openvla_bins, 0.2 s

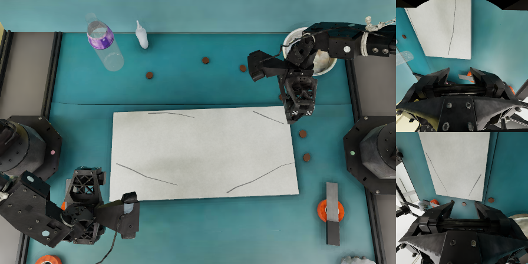R 223 -56 746, -3 63 78, 1 -78 63, 61. L -225 140 691, 1 -7 100, -4 100 7, 61. Camera 792, -1 -29 -96

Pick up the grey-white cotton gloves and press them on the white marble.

128 152 119 133 126 126 255 110 139 117 115 128 142 255
